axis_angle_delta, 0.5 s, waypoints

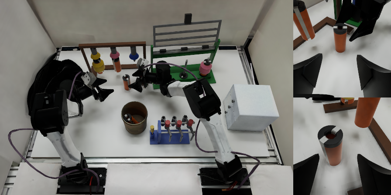R 476 106 66, 24 96 -13, 97 -24 3, 71. L 410 221 114, 58 -82 -3, -82 -58 0, 68. Camera -178 14 954, 52 1 -85, 0 -100 -2

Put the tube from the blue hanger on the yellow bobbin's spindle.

right position: -0.1 2.6 -1.0; rotation: -0.28 0.93 -0.22 2.6; gripper: 6.9
left gripper: 6.8
